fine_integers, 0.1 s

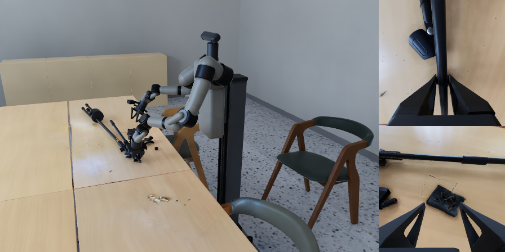R 368 -527 102, 56 14 -82, 26 -97 1, 75. L 443 -74 19, 3 -22 -97, -99 -11 -1, 26. Base. Camera 705 1616 832, -30 -89 -34, -95 32 0
36835,-52748,10180,-29089,-3877,-9174,7472,44296,-7386,1858,22192,-19962,2613,2614,0,0,0

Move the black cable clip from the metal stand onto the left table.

36840,-52246,10209,-29071,-3793,-9060,6995,44164,-7327,1984,22143,-19935,2639,2103,-1,-8,3
